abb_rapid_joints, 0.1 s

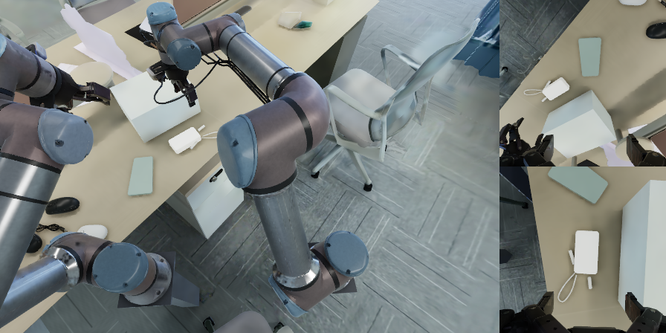R joints 118 -57 64 -96 -90 82, 572 162 225, 0 0 -100, 81 59 0, 88. L joints 73 -127 113 -104 -83 -15, 369 351 425, 49 -1 -87, 0 100 -2, 88. Camera -144 -29 928, 51 -3 -86, -6 -100 0
T_ROB_R: MoveAbsJ [118.0,-57.5,64.2,-96.5,-89.5,82.0], vmax, fine, tool0;
T_ROB_R: g_MoveTo 87.6;
T_ROB_L: MoveAbsJ [73.0,-127.2,113.0,-103.5,-82.5,-15.2], vmax, fine, tool0;
T_ROB_L: g_MoveTo 87.6;

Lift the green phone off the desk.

T_ROB_R: MoveAbsJ [118.0,-57.5,64.3,-96.7,-89.5,82.0], vmax, fine, tool0;
T_ROB_L: MoveAbsJ [73.3,-125.7,114.3,-106.2,-82.6,-15.1], vmax, fine, tool0;
